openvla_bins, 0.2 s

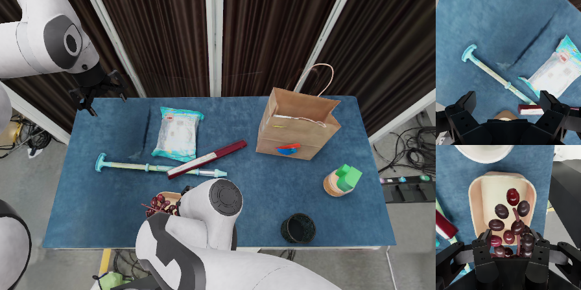R -115 205 724, -40 34 85, -10 91 -41, 50. L -325 -116 727, 7 57 82, 81 -51 28, 85. Camera 872, -1 -41 -91

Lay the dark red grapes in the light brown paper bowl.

127 132 139 128 127 126 89 128 128 128 128 128 128 255
